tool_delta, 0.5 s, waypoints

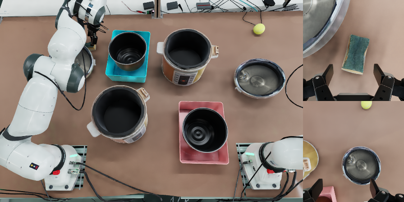R 567 580 594, -2 100 -5, 98 1 -18, 88. L -413 979 757, -42 90 -15, -33 0 94, 78. Camera 1047, -2 94 33, 100 2 0

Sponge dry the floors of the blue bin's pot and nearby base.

L500499549500499501501
